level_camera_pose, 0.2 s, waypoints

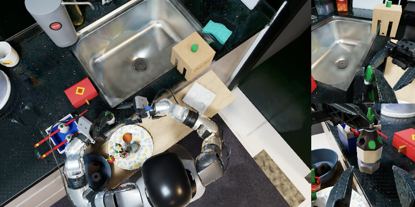R -134 982 269, -99 10 -14, -14 0 99, 52. L -181 934 258, 58 15 80, 81 -2 -58, 10. Camera 1070, 0 95 30, 100 0 0
R466745317401510486486500599052 L455733314558515580581498442010

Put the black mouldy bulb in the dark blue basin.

R473742321401509492492501600052 L452728307555511582583497444000
